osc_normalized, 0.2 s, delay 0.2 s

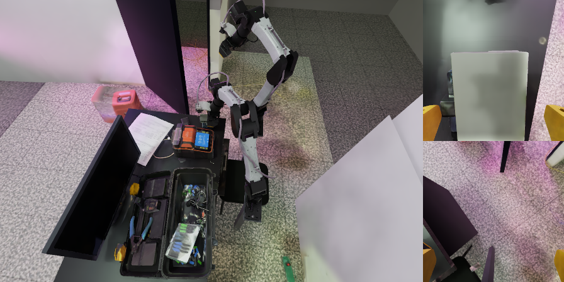R 200 -417 315, 40 -27 -87, -57 -82 0, 94. L 270 -167 58, 35 6 -93, 18 -98 1, 82. Camera 154 534 985, 7 -51 -86, -99 -14 0

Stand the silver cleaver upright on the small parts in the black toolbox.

[0.000, 0.000, 0.000, 0.000, 0.000, 0.000, -1.00, 0.003, 0.007, -0.004, 0.003, 0.001, 0.009, -0.73]
